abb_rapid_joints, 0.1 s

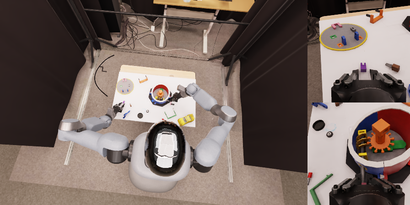R joints -1 56 -61 63 36 -18 -50, 478 -71 50, -10 53 -84, 97 -12 -19, 11. L joints 27 -21 69 -84 -73 -26 -7, 416 363 9, 74 -26 -62, -32 -95 1, 27. Camera -1 42 1400, 31 2 -95, 10 -99 1
T_ROB_R: MoveAbsJ [-1.2,56.4,-61.3,63.2,35.9,-17.6,-50.2], vmax, fine, tool0;
T_ROB_R: g_MoveTo 10.9;
T_ROB_L: MoveAbsJ [27.3,-20.9,68.8,-84.1,-73.1,-26.1,-7.4], vmax, fine, tool0;
T_ROB_L: g_MoveTo 27.1;

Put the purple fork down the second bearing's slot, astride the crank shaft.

T_ROB_R: g_MoveTo 0.0;
T_ROB_L: MoveAbsJ [27.1,-21.4,68.6,-83.7,-73.3,-25.7,-7.4], vmax, fine, tool0;
T_ROB_L: g_MoveTo 27.9;
